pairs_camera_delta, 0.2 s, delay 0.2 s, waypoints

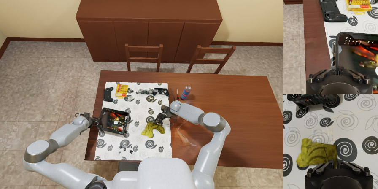R 103 241 1372, -49 50 71, 19 -73 65, 10. L -353 205 1372, 21 -1 98, 97 12 -21, 6. Camera 1347, 0 -47 -89

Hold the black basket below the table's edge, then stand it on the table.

R: position x=+0 y=+0 z=+0 rotation rx=+0.0 ry=-0.1 rz=-0.2 grip=-10 | L: position x=+0 y=-4 z=-14 rotation rx=+0.3 ry=+0.2 rz=+0.1 grip=-6
